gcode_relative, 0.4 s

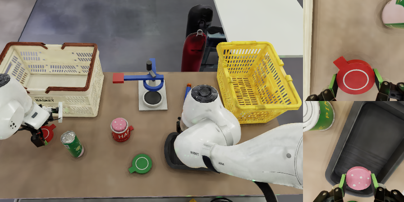R 332 -155 59, -1 0 -100, -91 -42 1, 55. L 391 408 43, 0 0 -100, -94 -34 0, 77. Camera -10 -4 864, 57 -2 -82, -2 -100 2

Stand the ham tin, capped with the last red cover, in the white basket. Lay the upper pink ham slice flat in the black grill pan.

T1 G91 G1 X-2.5 Y-11.3 Z-7.1 A-0.1 B-0.1 C0.1 S14.8
T2 G91 G1 X0.0 Y0.0 Z0.0 A0.0 B0.0 C0.0 S36.6
